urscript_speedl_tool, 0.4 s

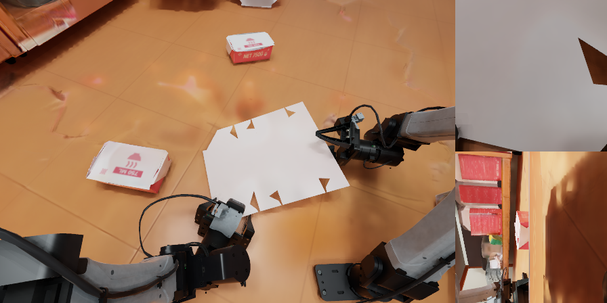R 257 454 289, -95 14 28, 16 99 5, 98. L 16 531 121, 35 49 80, 91 3 -42, 98. Camera 545, 1 87 50, 100 -1 0

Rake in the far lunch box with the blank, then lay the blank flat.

speedl(in_tool([-0.001, -0.001, 0.004, 0.01, -0.01, 0.01]), a=5) # right
rq_move(0) # right
speedl(in_tool([0.000, 0.000, 0.000, 0.00, 0.00, 0.00]), a=5) # left
rq_move(0) # left
